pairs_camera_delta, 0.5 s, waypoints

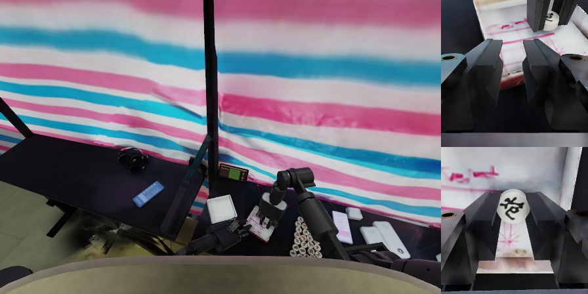R 202 345 863, -1 71 71, 82 41 -40, 19. L 114 344 843, 69 3 73, 58 57 -58, 16. Base. Camera 883, 0 -71 -70

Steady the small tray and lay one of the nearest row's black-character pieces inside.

R: position x=+0 y=+3 z=+3 rotation rx=+0.0 ry=+0.0 rz=-0.5 grip=-10 | L: position x=-2 y=+2 z=+0 rotation rx=-0.6 ry=-0.3 rz=+0.3 grip=+1
